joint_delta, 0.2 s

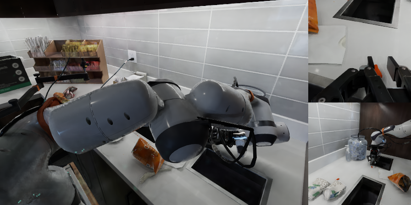R joints -35 70 17 -56 26 78 41, 598 -96 32, -30 83 -47, 94 34 0, 28. Camera 43 -365 569, 60 64 -48, 72 -69 -2

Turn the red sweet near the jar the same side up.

R501494497494499502499501
